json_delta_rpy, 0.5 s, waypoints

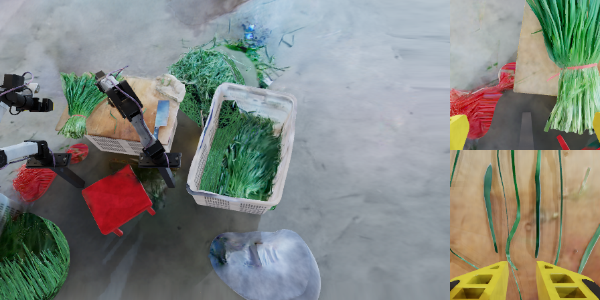R 289 -72 435, 18 -1 -98, 1 -100 1, 21. L 192 270 564, 41 -1 -91, -1 -100 0, 94. Camera -612 -613 1703, 45 0 -89, 0 -100 0

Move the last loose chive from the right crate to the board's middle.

{"right": {"position": {"x": -31.3, "y": -99.8, "z": 90.4}, "rotation": {"roll": 0.5, "pitch": -2.9, "yaw": 0.0}, "grip": 1.00}, "left": {"position": {"x": 0.1, "y": 0.0, "z": 0.2}, "rotation": {"roll": 0.0, "pitch": -0.1, "yaw": 0.0}}}
